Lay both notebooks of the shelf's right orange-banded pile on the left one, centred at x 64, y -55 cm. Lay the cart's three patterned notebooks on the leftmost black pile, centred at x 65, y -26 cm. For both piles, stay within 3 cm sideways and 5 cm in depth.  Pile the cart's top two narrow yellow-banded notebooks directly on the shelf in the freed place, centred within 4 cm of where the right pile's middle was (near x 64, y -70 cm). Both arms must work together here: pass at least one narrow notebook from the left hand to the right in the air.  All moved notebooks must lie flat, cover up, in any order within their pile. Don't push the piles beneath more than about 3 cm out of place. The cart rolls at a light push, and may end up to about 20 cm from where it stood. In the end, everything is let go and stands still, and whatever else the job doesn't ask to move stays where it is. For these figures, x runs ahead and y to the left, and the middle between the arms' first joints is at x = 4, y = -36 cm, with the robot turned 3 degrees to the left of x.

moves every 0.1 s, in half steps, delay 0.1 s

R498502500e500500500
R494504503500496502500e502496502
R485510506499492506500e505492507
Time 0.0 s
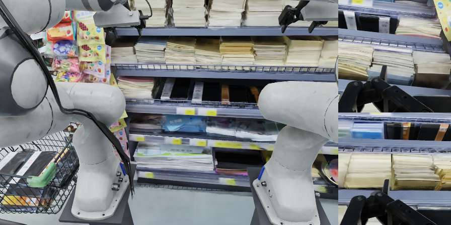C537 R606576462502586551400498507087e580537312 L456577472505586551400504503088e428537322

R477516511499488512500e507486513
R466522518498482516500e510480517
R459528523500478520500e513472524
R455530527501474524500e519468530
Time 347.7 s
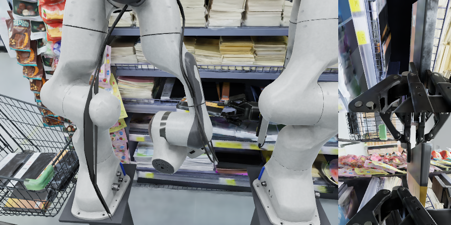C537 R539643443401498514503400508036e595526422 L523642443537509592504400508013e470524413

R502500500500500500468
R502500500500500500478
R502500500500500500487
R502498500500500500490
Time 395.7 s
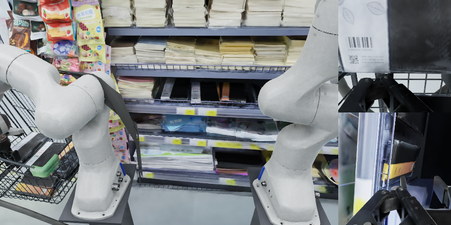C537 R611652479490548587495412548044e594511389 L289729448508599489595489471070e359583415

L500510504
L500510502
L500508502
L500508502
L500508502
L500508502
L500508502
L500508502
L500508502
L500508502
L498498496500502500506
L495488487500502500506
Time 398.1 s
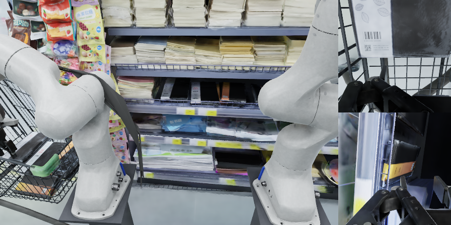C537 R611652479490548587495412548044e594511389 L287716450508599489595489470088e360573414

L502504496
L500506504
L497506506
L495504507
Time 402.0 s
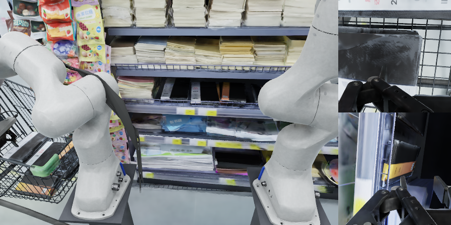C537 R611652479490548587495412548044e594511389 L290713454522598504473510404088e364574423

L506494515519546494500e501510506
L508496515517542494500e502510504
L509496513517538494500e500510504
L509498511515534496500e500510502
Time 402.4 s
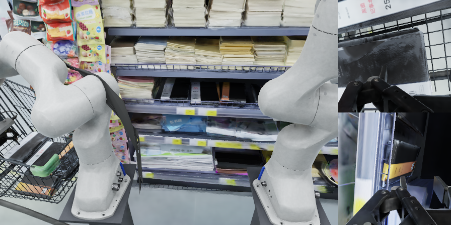C537 R611652479490548587495412548044e594511389 L290712457523597508452518414088e365575425

L509498509513530495500e500508502
L509500505511526495500e498508500
L510500503507520495500e498508500
L510500501505514493500e496508498
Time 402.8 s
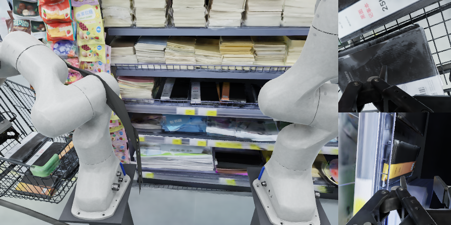C537 R611652479490548587495412548044e594511389 L289711459523597510440523423088e366575425

L510502499503508492500e496508498
L508502497503504492500
L509502495501502494500
L511502495501502494500
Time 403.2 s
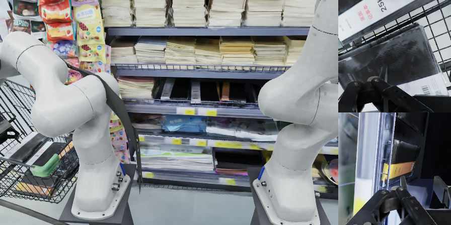C537 R611652479490548587495412548044e594511389 L289711460524597511437524426088e366575425

L508502497
L504502498
hold
hold
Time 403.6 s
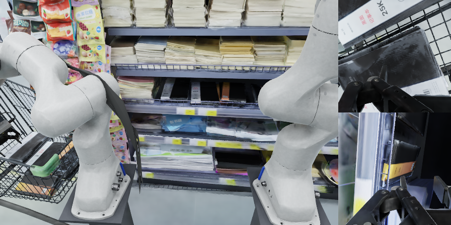C537 R611652479490548587495412548044e594511389 L291712459526596511437525427088e365576425

hold
hold
hold
hold
hold
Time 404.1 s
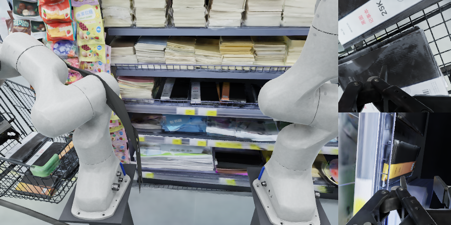C537 R611652479490548587495412548044e594511389 L290712459526596511437525427088e365576425

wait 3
L504520502504498498500
L504540500506496497500
L504556500508494497500
L500562498508494497500
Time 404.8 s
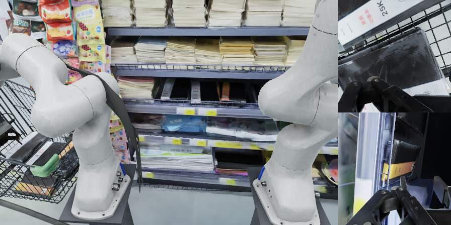C537 R611652479490548587495412548044e594511389 L291714459527595513438527427088e365577425

L496548502506496499500
L491536505
L491526511
L494516519
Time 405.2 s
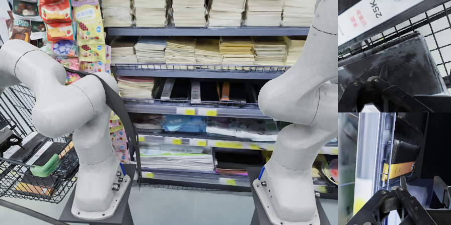C537 R611652479490548587495412548044e594511389 L292721458529594516440531426088e363583423

L497510524
L499506524
L499504524
L500504518
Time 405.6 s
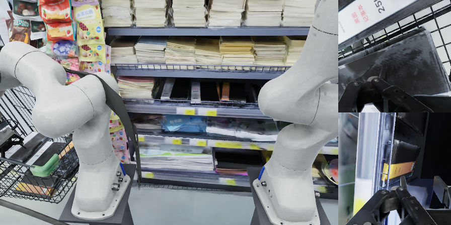C537 R611652479490548587495412548044e594511389 L293722461529594517439532427088e363585423

L502506518
L504506521
L503506523
L503506523
L503506523
L503506523
L503506523
L503506523
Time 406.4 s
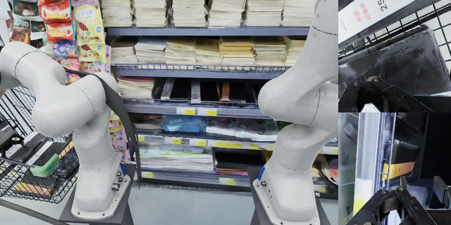C537 R611652479490548587495412548044e594511389 L293722462529594517439532427088e363585423

L503504523
L504504521
L504504519
L502504516
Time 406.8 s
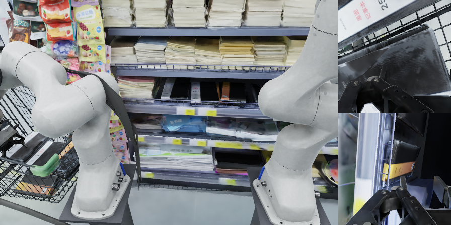C537 R611652479490548587495412548044e594511389 L293722462529594516439531427088e363585424

L502504516
L502504514
L502504514
L503504512
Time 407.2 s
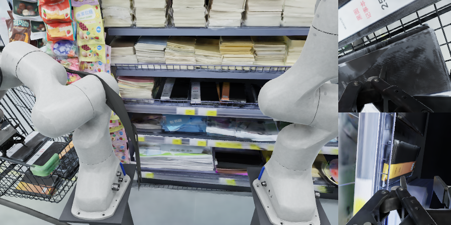C537 R611652479490548587495412548044e594511389 L293722463528595516440531426088e363585424

L501504510
L501504510
L501504510
L501504510
L501504510
L501504510
L501504510
L501504510
L501504510
L501504510
L502504514
L504504519
L507504525
L509504529
L507504527
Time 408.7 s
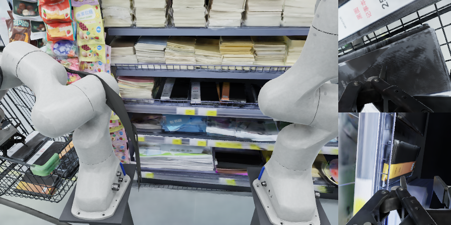C537 R611652479490548587495412548044e594511389 L293722464528595516440530426088e364585425

L507504523
L504504517
L504504515
L504504515
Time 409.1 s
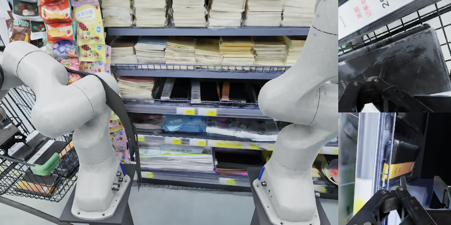C537 R611652479490548587495412548044e594511389 L293722465528595516440530426088e364585425

L504504515
L504504515
L504504515
L504504515
L504504515
L504504515
L504504515
L504504515
L506502521
L509502527
L509502527
L509502527
L509502527
L509502527
L509502527
L509502527
L509502527
L509502527
L509502527
L509502527
L509502527
L509502527
L509502527
L509502527
L507496525502502502500
L507490523
L505486525500502504500
L505480525497502506500
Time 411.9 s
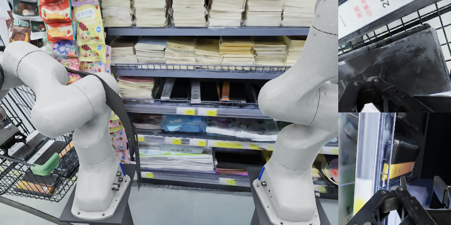C537 R611652479490548587495412548044e594511389 L293722465528595515440529426088e364585426

L505472525497504508500
L505464525497504508500
L503454525497506508500
L503444527499506508500
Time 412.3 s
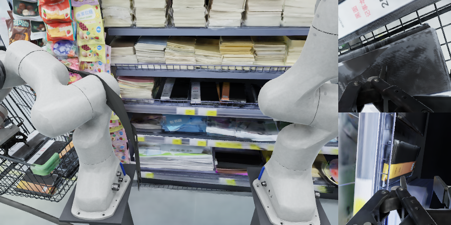C537 R611652479490548587495412548044e594511389 L293722465526596512439526425088e365585427

L503434529501506508500
L503428529503506508500
L505422529505506509500
L509422529507508509500
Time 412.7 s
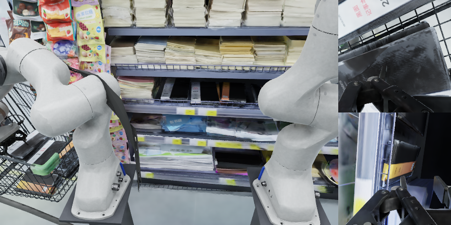C537 R611652479490548587495412548044e594511389 L292720466523597510437523426088e366583429

L500500500500500500500
L500500500
hold
hold
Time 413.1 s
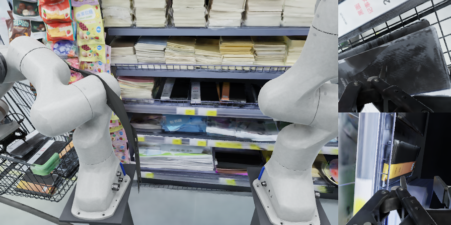C537 R611652479490548587495412548044e594511389 L292719466522597509436521426088e367582429

hold
L500496500
L500494500
L500494500
L503492506504498496500
L507488511509498493500
L508484515509498493500
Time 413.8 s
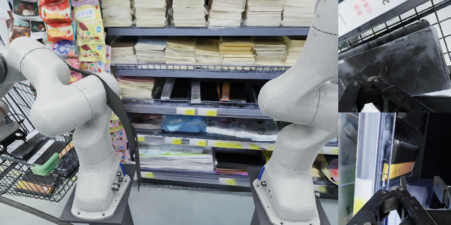C537 R611652479490548587495412548044e594511389 L292719466522597509436522426088e367582429

L510480519507500495500
L510478517504502496500
L510474517
L510470519504502500500
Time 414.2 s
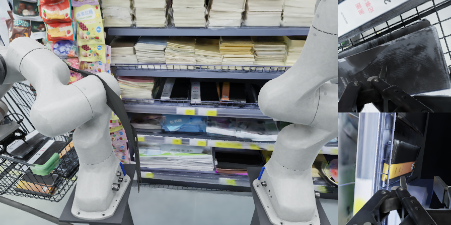C537 R611652479490548587495412548044e594511389 L292719466523597510437523426088e367582429

L510466519
L510462519504504500500
L510460519504506502500
L510456519504506502500
L510454519504506504500
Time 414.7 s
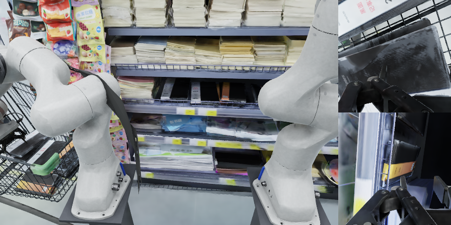C537 R611652479490548587495412548044e594511389 L291717467523597511437523426088e367581429

L512454520504508504500
L514454518504508504500
L514454518505508505500
L516452518505508505500
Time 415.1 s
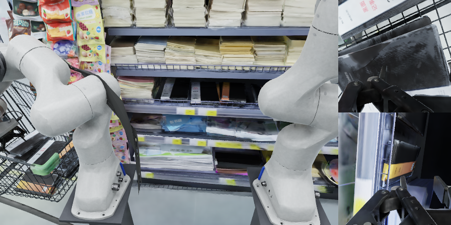C537 R611652479490548587495412548044e594511389 L291715468522597511436523426088e367579429

L512456499503508506500
L509464477501506506500
L508472467502506504500
L506474464502504504500
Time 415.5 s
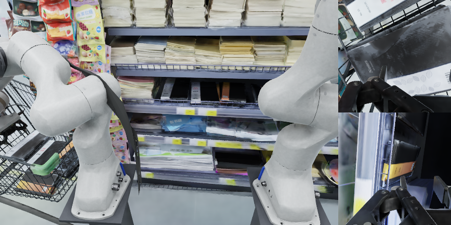C537 R611652479490548587495412548044e594511389 L292709475521597513434524429088e369576430

L508472467502504504500
L508470469502504504500
L508476469502504504500
L508482467
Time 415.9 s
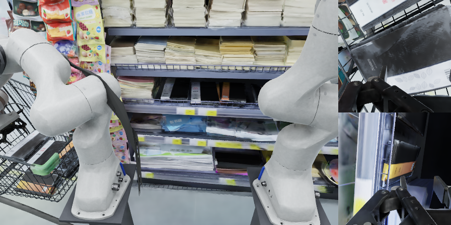C537 R611652479490548587495412548044e594511389 L292707475520597514433524429088e369574430

L508488465
L508492465
L508492465
L506492466
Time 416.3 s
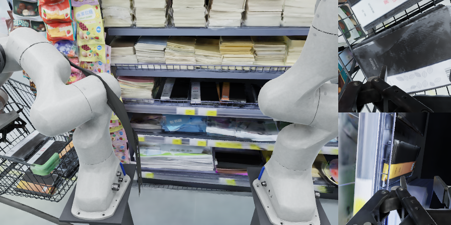C537 R611652479490548587495412548044e594511389 L292706475520597515433524430088e369573430

L510492467
L514498469
L515506472
L513510479
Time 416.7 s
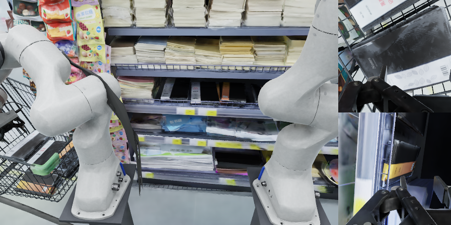C537 R611652479490548587495412548044e594511389 L292703473518597515432523431088e370569429

L507510489
L502508498
L498504504
L495502505
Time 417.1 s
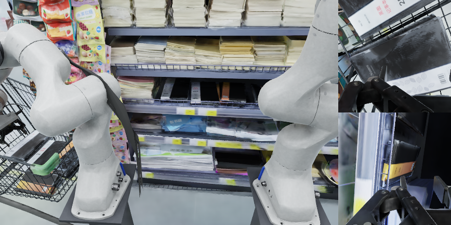C537 R611652479490548587495412548044e594511389 L293705470519597514432523431088e370568429

L495502505
L495502505
L495502505
L495502505
L495502505
L496502504
L496504502
L498504500
